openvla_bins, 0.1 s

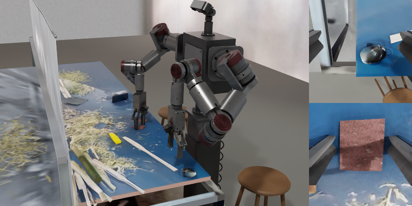R -85 133 2071, -1 94 33, -46 29 -84, 63. L 84 205 1486, -1 93 37, -34 -35 88, 82. Camera 841, 0 -94 -34

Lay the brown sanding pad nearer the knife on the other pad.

128 128 128 129 128 128 104 128 128 128 128 128 128 254
